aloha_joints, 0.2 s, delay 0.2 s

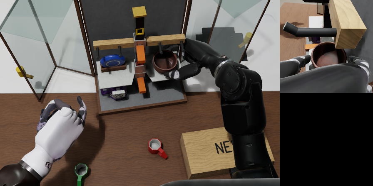R joints -50 -3 -4 19 -49 11 49, 565 -9 133, 0 87 -49, 100 4 7, 68, tips -27 78 166, -27 164 170, -36 102 114, -47 103 106, -63 105 95. L joints -25 61 -46 -38 106 4 -21, 420 234 174, 85 35 -39, 40 -92 5, 69, tips 14 93 156, 12 178 152, 27 113 100, 43 111 100, 65 111 101. Camera 97 54 858, 46 0 -89, 1 -100 0
[-0.441, 1.065, -0.805, -0.656, 1.850, 0.070, -0.369, 0.81, 0.014, 0.093, 0.156, 0.012, 0.178, 0.152, 0.027, 0.113, 0.100, 0.043, 0.111, 0.100, 0.065, 0.111, 0.101, -0.864, -0.056, -0.068, 0.338, -0.861, 0.191, 0.851, 0.77, -0.027, 0.078, 0.166, -0.027, 0.164, 0.170, -0.036, 0.102, 0.114, -0.047, 0.103, 0.106, -0.063, 0.105, 0.095]

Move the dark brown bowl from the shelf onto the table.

[-0.441, 1.065, -0.805, -0.656, 1.850, 0.070, -0.369, 0.86, 0.014, 0.093, 0.156, 0.012, 0.177, 0.152, 0.027, 0.113, 0.100, 0.043, 0.111, 0.100, 0.065, 0.111, 0.101, -0.867, -0.032, -0.109, 0.344, -0.903, 0.159, 0.865, 0.47, -0.027, 0.078, 0.166, -0.027, 0.160, 0.171, -0.036, 0.102, 0.114, -0.047, 0.103, 0.106, -0.063, 0.105, 0.095]
